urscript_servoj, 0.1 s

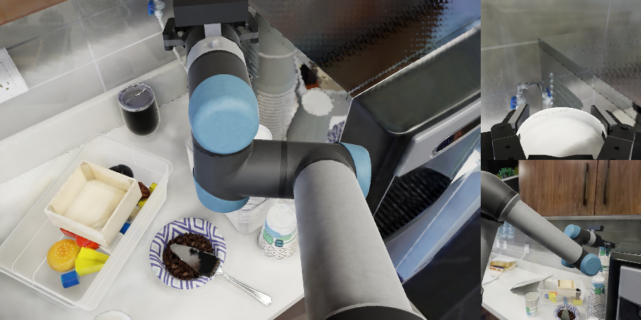R joints -219 -74 108 -198 -79 -3, 659 -295 433, 86 -44 -26, -46 -89 0, 52. Camera 145 -5 895, 46 -32 -83, -57 -82 0
servoj([-3.8168, -1.2996, 1.8917, -3.4614, -1.3770, -0.0535])
rq_move(98)

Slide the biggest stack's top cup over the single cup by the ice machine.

servoj([-3.8171, -1.3361, 1.8638, -3.4044, -1.3767, -0.0536])
rq_move(99)
